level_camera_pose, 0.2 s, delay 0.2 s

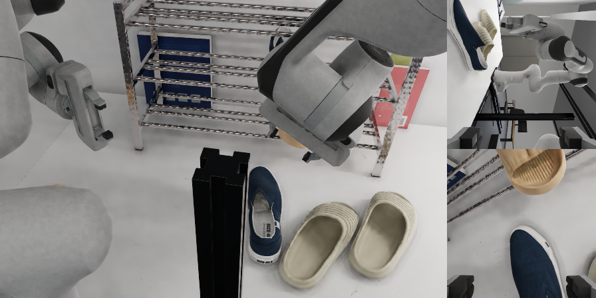R 144 529 652, -35 90 28, 81 43 -38, 77. L -249 474 666, 75 -1 -66, 0 -100 0, 66. Camera 704, 0 64 77, 100 0 0
R536632413465590528581543462077 L438619416575499434500400500066

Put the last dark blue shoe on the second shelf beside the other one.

R529637396487597520596517480078 L438619416575500434500400500065
